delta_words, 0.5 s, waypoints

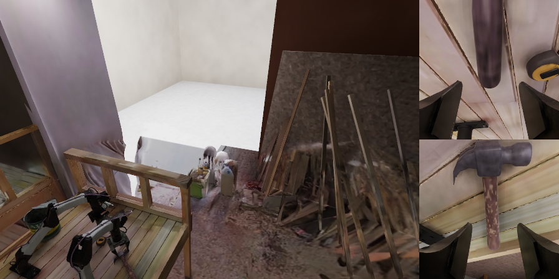R -567 1271 897, -1 100 3, 77 -1 64, 61. L -844 1274 1131, 5 100 2, 83 -3 -56, 75. Camera 1363, 0 45 89, 100 0 0

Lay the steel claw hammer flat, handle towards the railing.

R down 5 near 8 tipnear 2 ccw 1 close 1 L left 5 down 2 near 6 tipnear 1 ccw 1 tipleft 2 close 1
